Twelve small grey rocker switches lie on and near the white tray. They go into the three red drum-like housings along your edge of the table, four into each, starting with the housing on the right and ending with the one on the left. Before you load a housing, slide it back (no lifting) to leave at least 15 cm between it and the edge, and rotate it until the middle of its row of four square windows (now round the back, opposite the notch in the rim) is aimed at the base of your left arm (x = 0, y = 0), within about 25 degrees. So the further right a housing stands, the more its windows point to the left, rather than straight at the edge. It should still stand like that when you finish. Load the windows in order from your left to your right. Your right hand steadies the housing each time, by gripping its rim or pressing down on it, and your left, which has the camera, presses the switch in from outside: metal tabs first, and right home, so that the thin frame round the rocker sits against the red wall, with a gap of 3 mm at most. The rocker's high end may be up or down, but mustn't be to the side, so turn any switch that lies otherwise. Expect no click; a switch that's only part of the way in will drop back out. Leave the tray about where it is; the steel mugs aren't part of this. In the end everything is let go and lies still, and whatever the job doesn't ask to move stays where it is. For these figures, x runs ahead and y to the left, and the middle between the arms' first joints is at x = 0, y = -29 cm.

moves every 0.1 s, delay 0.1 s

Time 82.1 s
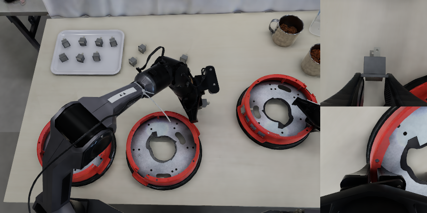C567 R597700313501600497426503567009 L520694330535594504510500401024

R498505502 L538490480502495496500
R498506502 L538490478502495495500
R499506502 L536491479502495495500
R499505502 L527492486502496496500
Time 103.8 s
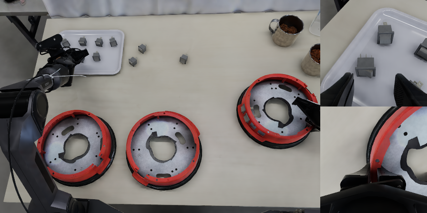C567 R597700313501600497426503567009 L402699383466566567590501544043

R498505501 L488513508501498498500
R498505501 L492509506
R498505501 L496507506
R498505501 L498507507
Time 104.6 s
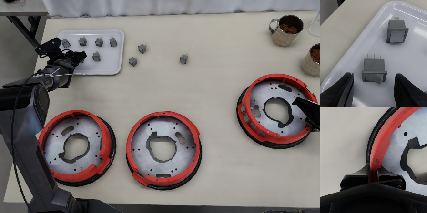C567 R597700313501600497426503567009 L399707385466567566589499546043

R498505501 L499505504
R498505501 L499505504
R498505501 L499502503
R498505501 L499500503
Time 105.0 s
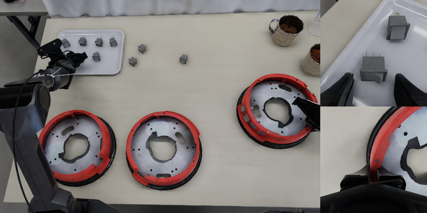C567 R597700313501600497426503567009 L399709386467567566589499546043

R498505501 L499498503
R498505501 L499498503
R498505501 L499498503
R498505501 L498498503
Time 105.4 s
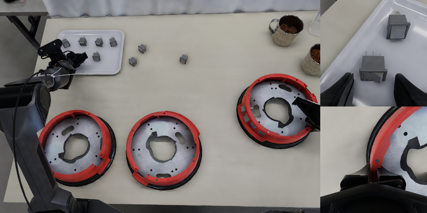C567 R597700313501600497426503567009 L399709386467567566589499546043

R498505501 L498498502
R498505501
R498505501
R498505501
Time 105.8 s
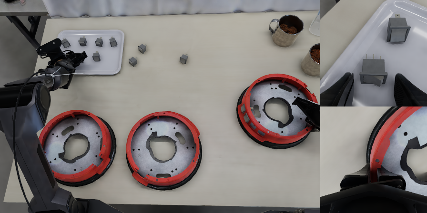C567 R597700313501600497426503567009 L398708386466566567589499546044

R498505501
R498505501
R498505501
R498505501 L500500500500499500494
R498505501 L500500500500499500494
R498505501 L500500500500500500488
R498505501 L500500500500500500488
R498505501 L501500500500500500488
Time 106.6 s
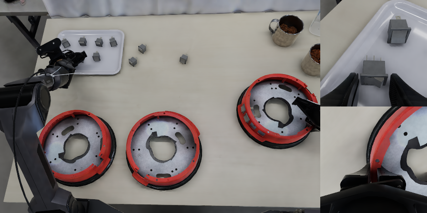C567 R597700313501600497426503567009 L398708386466566567589498546028

R498505501 L501500500500500500488
R498505501 L501500500500500500488
R498505501 L500500499500500500488
R498505501 L500500499500500500494
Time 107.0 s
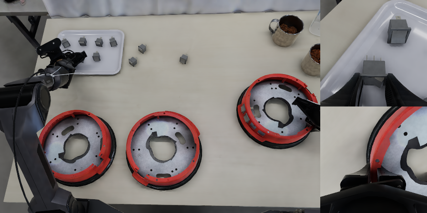C567 R597700313501600497426503567009 L398708386466566567589498547026

R498505501 L500500500500500500494
R498505501 L500496499500500501494
R498505501 L500492499499500501504
R498505501 L505482501500500498500
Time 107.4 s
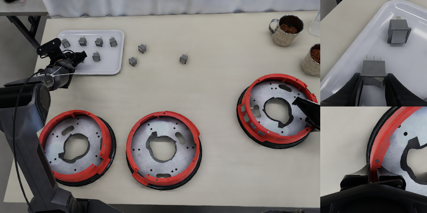C567 R597700313501600497426503567009 L398708386466566566588499547026

R498505501 L511472504501501496500
R498505501 L526469509504504491500
R498505501 L539470513505506487500
R498505501 L547475513506507485500
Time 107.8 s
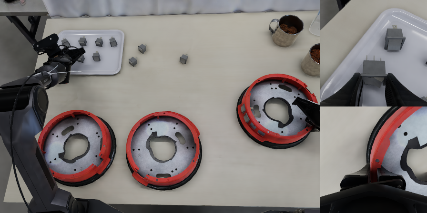C567 R597700313501600497426503567009 L401701388470567567588493547026

R498505501 L550478512505508484500
R498505501 L550479510505508484500
R498505501 L548479510505507484500
R498505501 L549478508505507483500
